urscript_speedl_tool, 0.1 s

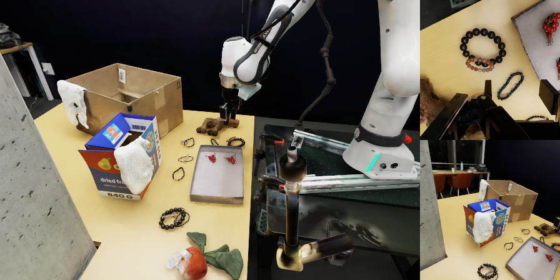R 88 530 917, 0 100 1, -55 1 -83, 59. Camera 683, 0 57 82, 100 0 0

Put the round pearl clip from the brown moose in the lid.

speedl(in_tool([-0.068, -0.087, 0.004, 0.00, 0.01, -0.13]), a=5)
rq_move(84)
